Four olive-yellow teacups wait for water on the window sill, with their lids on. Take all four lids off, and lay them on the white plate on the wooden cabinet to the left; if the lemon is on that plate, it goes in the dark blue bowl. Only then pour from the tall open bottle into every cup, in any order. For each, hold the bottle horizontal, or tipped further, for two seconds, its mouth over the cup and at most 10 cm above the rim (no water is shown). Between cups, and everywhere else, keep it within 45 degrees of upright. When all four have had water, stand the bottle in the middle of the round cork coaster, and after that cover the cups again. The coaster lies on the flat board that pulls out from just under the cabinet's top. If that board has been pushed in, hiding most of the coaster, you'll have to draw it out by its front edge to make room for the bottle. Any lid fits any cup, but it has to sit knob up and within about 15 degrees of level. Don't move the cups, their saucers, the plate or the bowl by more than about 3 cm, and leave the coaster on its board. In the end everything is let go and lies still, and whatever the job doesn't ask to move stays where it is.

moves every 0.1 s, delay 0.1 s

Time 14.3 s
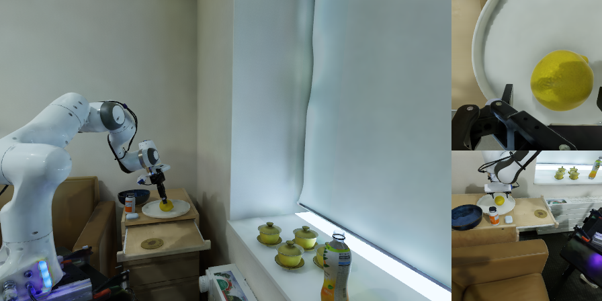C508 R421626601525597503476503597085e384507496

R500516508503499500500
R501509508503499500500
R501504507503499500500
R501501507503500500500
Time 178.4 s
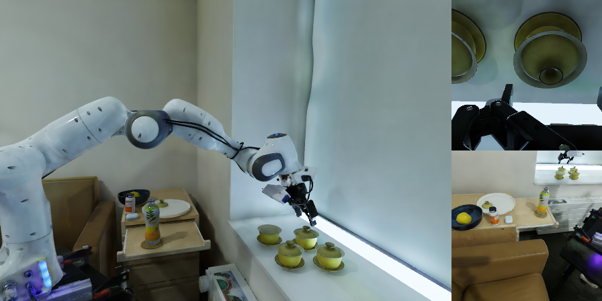C508 R578606485534593511470499596085e446514445

R426492544498491501500
R414498550497489500500
R406502550497488500500
R403504548497488500500
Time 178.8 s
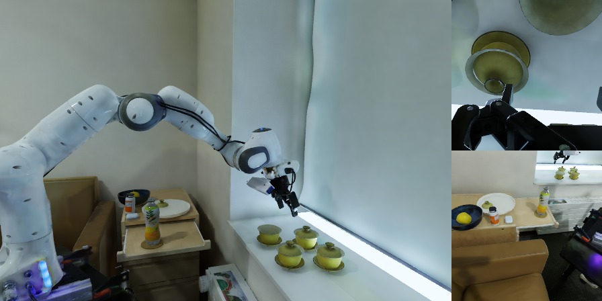C508 R562603501531594514462499592085e439502449

R403504546497487500500
R405503544498486499500
R408503544498486499500
R410503545498486498500
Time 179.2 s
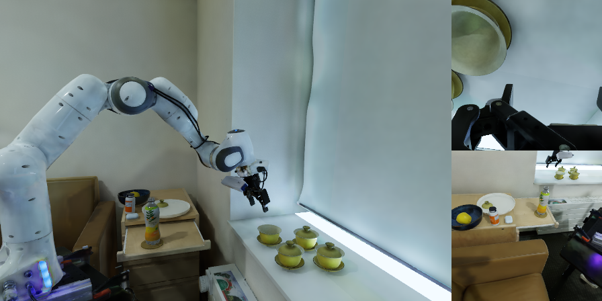C508 R536606519527595517449499586085e430491454

R412503546498485498500
R414503549499485498500
R416503550499484498500
R419503551499484498500
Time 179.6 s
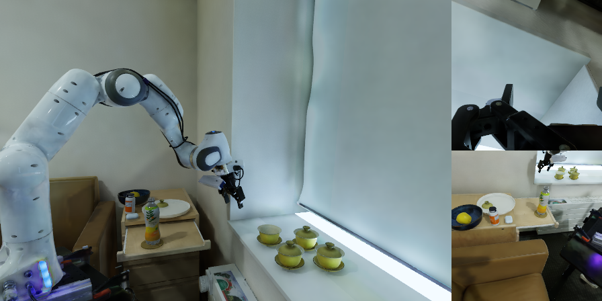C508 R510608536523595519436500577085e421485459

R421503553499484498500
R423503555500484499500
R425504557500484499500
R427505558500484499500
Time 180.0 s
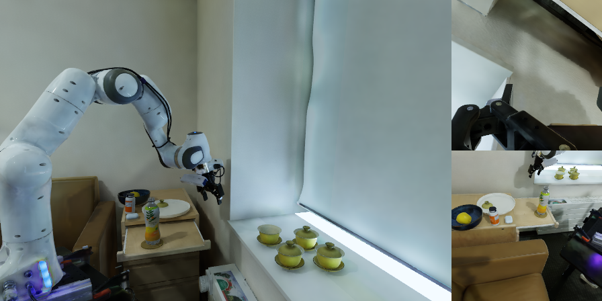C508 R485610554518596521424500565085e414483465

R429507559500484498500
R430510561499484499500
R432512565499484499500
R434513569499485499500
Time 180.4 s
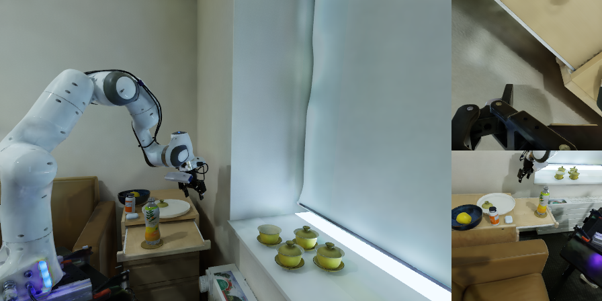C508 R462610571514596524414500551085e408484471

R436514571499486499500
R437515573499486499500
R437516574499487499500
R438517576499487499500
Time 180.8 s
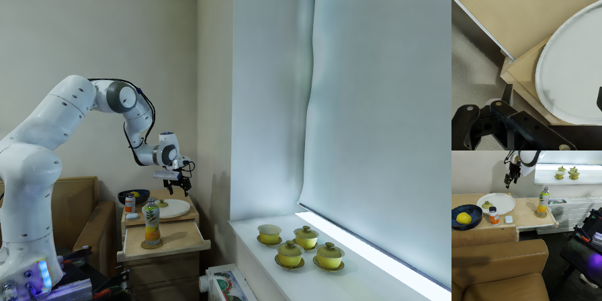C508 R440612591509597525407499537085e403490480

R439519576499488498500
R440521576500489498500
R448526569500491498500
R455531562501493498500
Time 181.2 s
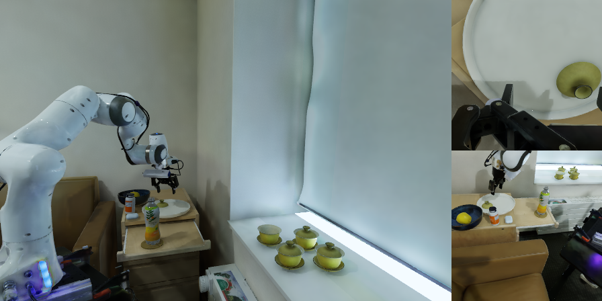C508 R419615610505597524403498525085e397501490

R473537547501496498500
R486542534501497498500
R498537522
R504530515
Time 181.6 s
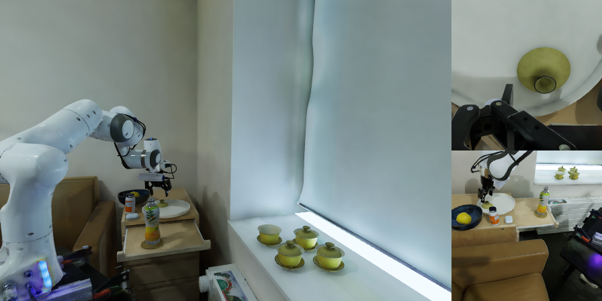C508 R408624621503597524402498520085e392515497

R504519512
R503510510501499497500
R501505508501499497500
R500503506501499497500
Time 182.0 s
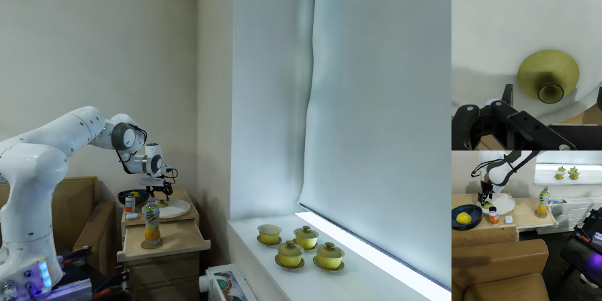C508 R409629623503597524402498520085e392521498

R499503505
R499504504
R499504504
R500504503
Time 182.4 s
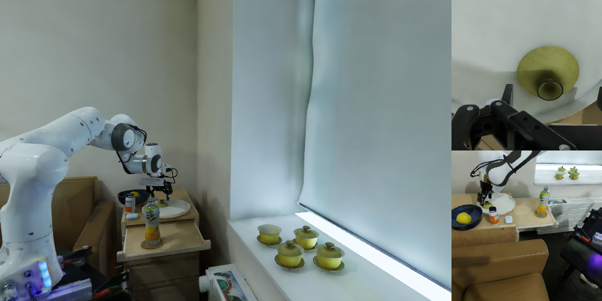C508 R408629624504597525402499519085e392522498

R502503502
R503501501
R503499500
hold
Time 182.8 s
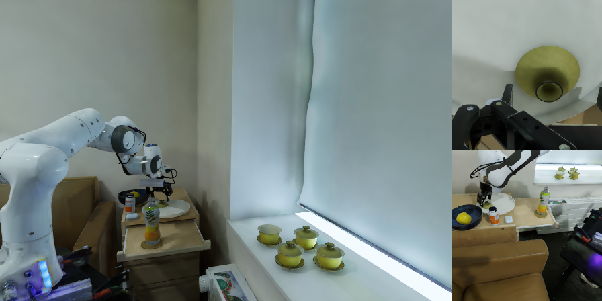C508 R408630624505597525402500519085e391524499

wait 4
R501499497
R502498495
R503497495
R502496495
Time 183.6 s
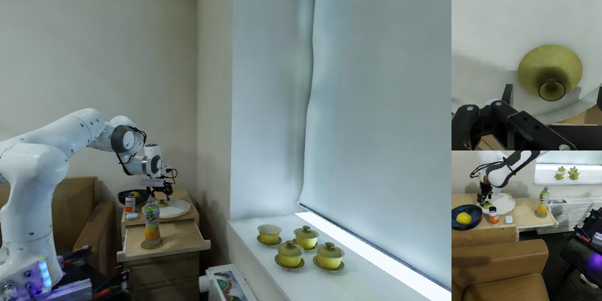C508 R409630624505597525402500520085e392524499

R501495495
R501495495
R501496495
R500496495
R500497495
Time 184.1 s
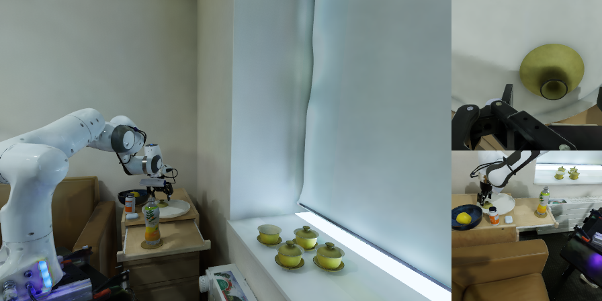C508 R410630625506597525402501520085e392523499

R500497495
R500498495
R501498496
R500499498
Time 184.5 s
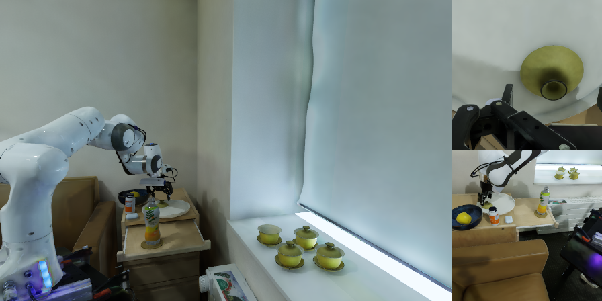C508 R410629624506597525402501519085e392522498

hold
hold
R498501502
R498501502
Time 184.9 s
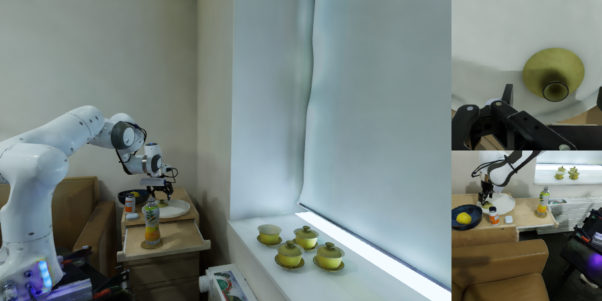C508 R410629623505597525402501520085e392521498

R499501502
R499501502
R499501502
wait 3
R501501501
R501501501500500500460
R501502501500500500460
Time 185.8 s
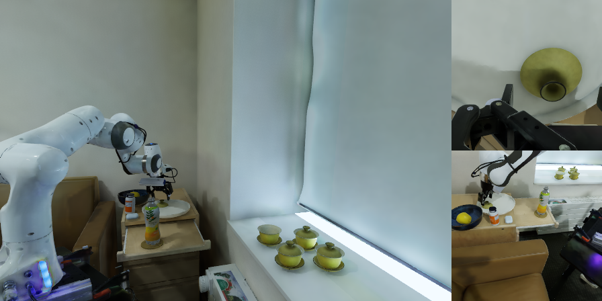C508 R409629623505597525402500519084e392521498

R501502501500499500460
R500502501500499500460
R500502502500499500460
R500501502500499500460
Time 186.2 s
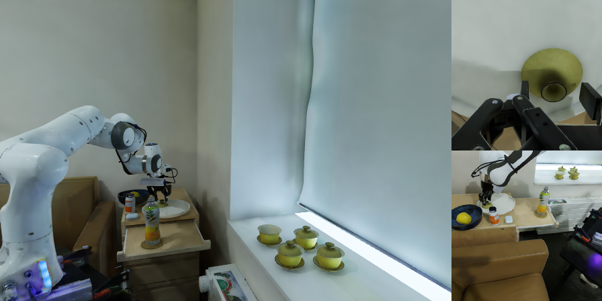C508 R409629623505597525402500520050e392521498

R501501502500499500460
R501500502500499500463
R501500501500499500472
R500500500500499500472
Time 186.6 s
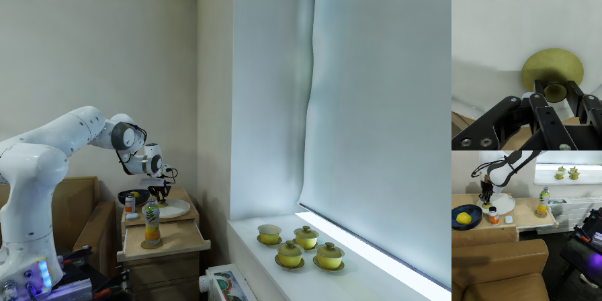C508 R410629623505597525402500520028e392521498

R500500500500499500473
hold
R500494500
R500488499
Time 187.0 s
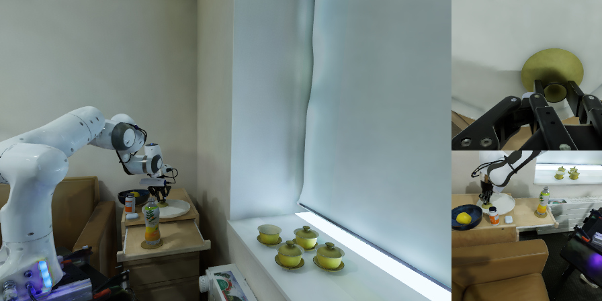C508 R410629623505597525402500519028e392521498

R505476495500501500490
R509465489
R524461473499504500490
R535461456498506500490
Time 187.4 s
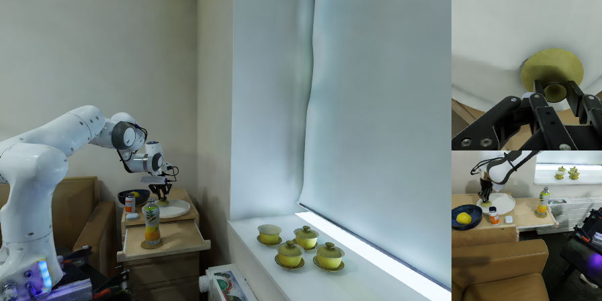C508 R412625625505596527402500520028e394519497

R549467436497509501490
R557472423498511501490
R561476414498513501490
R561479410498515501490
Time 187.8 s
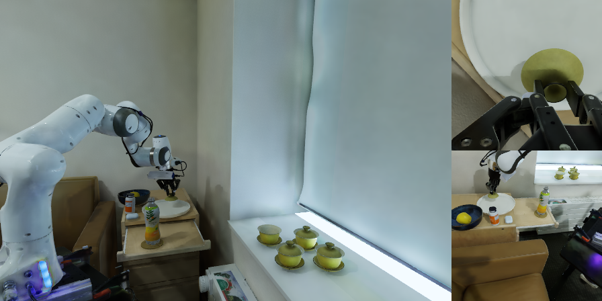C508 R428617614507596526404500527028e400507491

R559479408498516501490
R558479409499518501490
R557479410499519501490
R557479411500519501490
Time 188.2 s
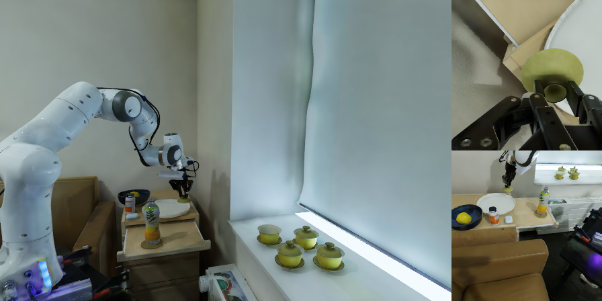C508 R449613592511597523408501539028e407494481

R557479413500520502490
R557479414500521502490
R557479416501521501490
R557480418501520501490
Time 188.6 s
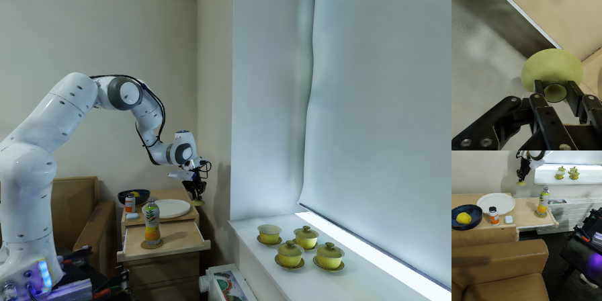C508 R470610571515597520416501554028e411486471

R556481419501520501490
R556481420501520501490
R557481422501519501490
R557481423501519501490
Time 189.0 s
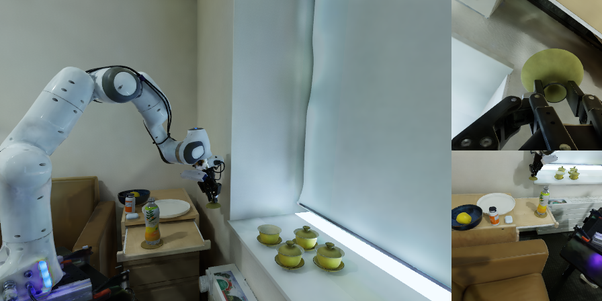C508 R491606549518597517428501569028e415482463

R558482423501518501490
R557482424501518501490
R557483425501517502490
R559482427501517502490
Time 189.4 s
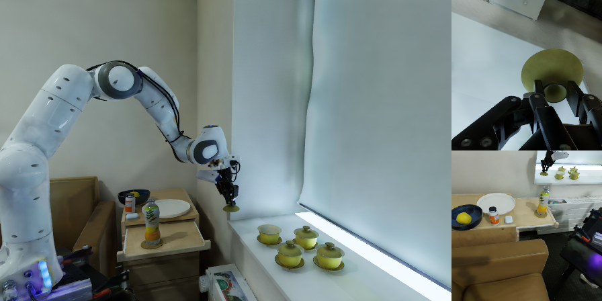C508 R511603528522596515440501580028e419480456

R560483429500516502490
R562484431500515502490
R559490438501513502490
R556496445501511502490
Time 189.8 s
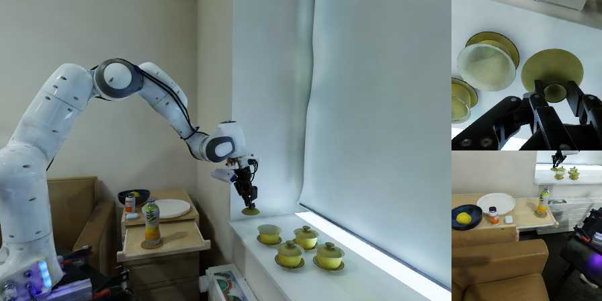C508 R530598506524596511453502588028e424481449

R543508459501509502490
R532517471501507502490
R518522486501505502490
R509523495501503502490
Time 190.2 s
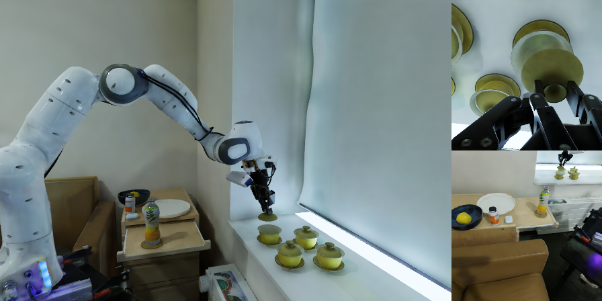C508 R544599493525596509460502592028e430485446

R504515499
R503506499
R502499499
R502496499
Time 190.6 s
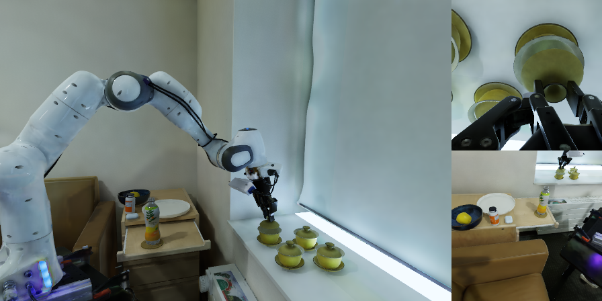C508 R545605492523597509460501592028e433489447

R501496498
R500497498
R499498497
R499498498
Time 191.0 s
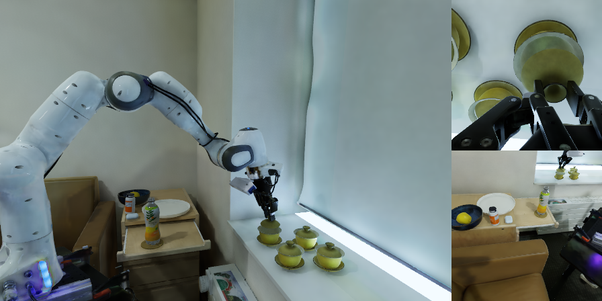C508 R545605492523597510461500592028e433489447

R498498499
R498498500
R498498500
R498498500
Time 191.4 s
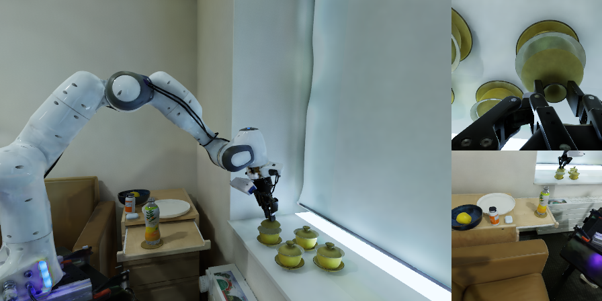C508 R546605492523597510462500592028e433489447

R498499499
R498499499
R498500499
R498500499
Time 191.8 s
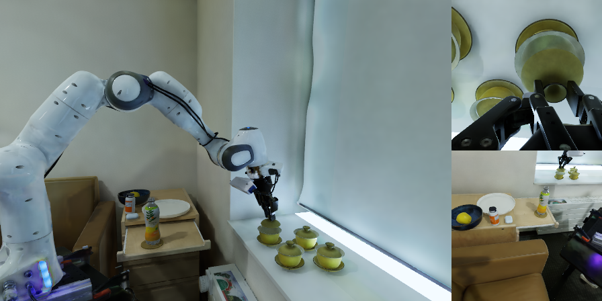C508 R546604492524597510462500592028e432489447

R497500499
R497504498
R496508497
R497513497
R498517497
R500517498
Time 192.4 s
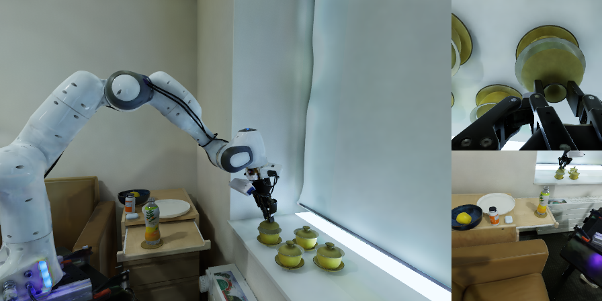C508 R544606491523597509462500592028e432489447

R502516500
R504513501
R505510502
R506508502
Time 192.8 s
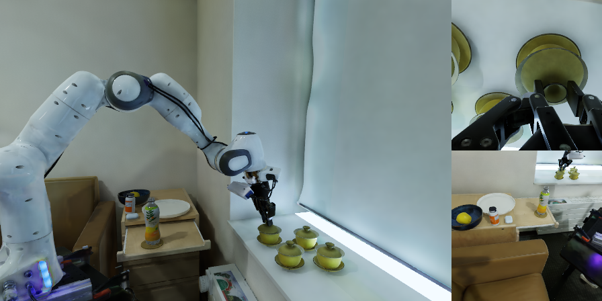C508 R543609491523597509462500592028e433489447

R506507502
R505507502
R505506501
R505503501
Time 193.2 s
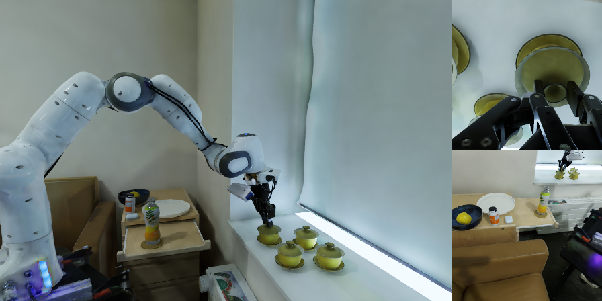C508 R543610491523597509462500592028e433490447

R504500501
R503499501
R502499500
hold
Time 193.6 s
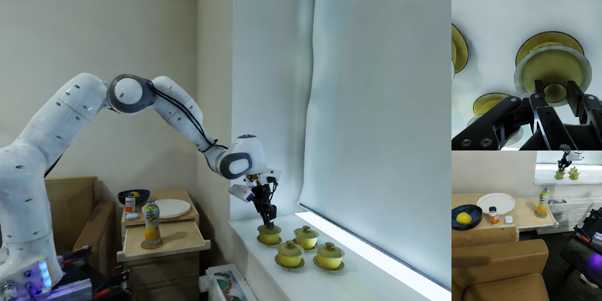C508 R544611491524597509462500592028e434491448

hold
hold
R498499500
R498499501
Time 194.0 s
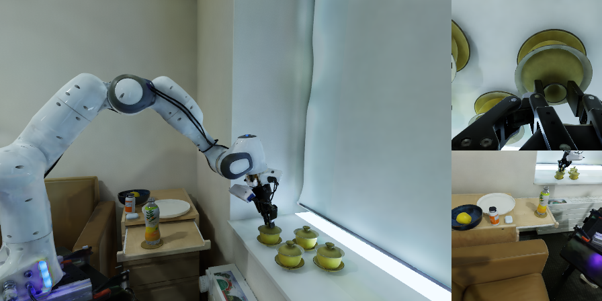C508 R545611491524597510462500592028e434491447

R498499501
R498499500
R498499500
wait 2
R499499500500500500540
R499499500500500500540
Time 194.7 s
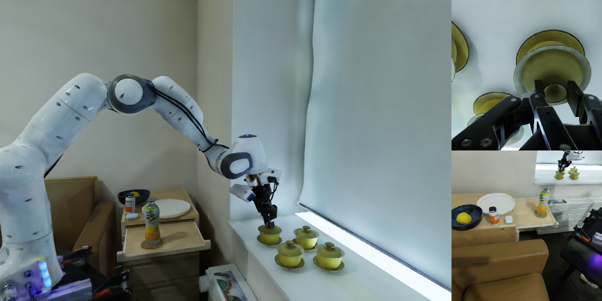C508 R545611491524597510462500592028e434491447

R499499500500500500540
R499499500500500500540
R499494499500500500540
R499488499500500500532
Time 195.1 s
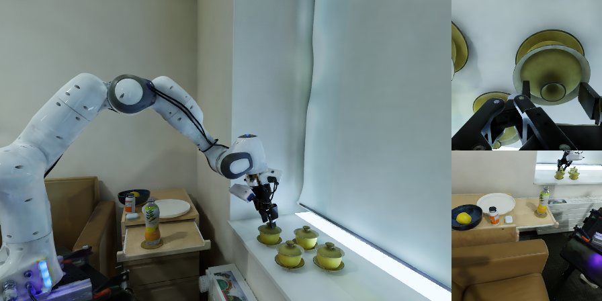C508 R545611491524597510462500592057e434491447

R497475498500500500524
R494463497500500500515
R481456492500500501507
R467455486
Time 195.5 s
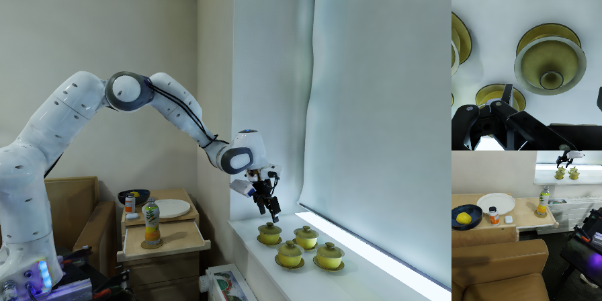C508 R545605492524597510462500592085e432488446

R454460481
R445465477
R449474479
R457481482
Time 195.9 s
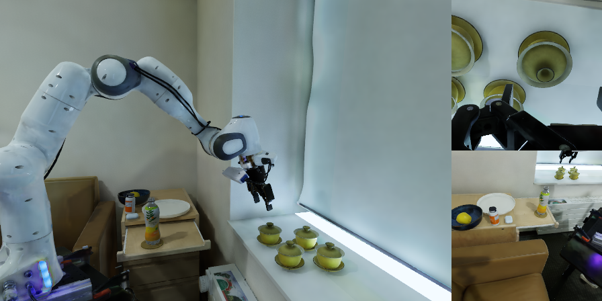C508 R538593488523597510462499592085e425479443

R470489488
R480496492
R488500495
R492501497
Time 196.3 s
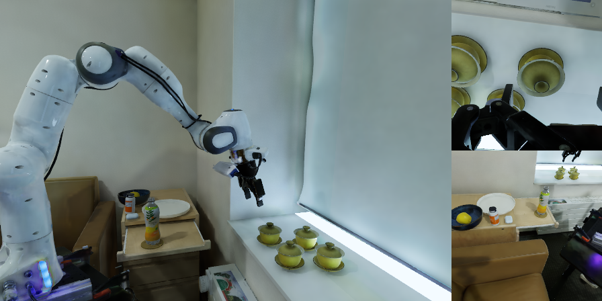C508 R530589485522597510462499592085e418472440

R495501498
R496500498
R497499498
R498499499
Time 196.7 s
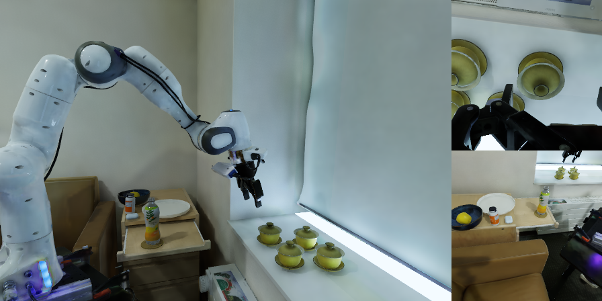C508 R529589485522597510462499592085e418472440

R499499499
hold
hold
hold
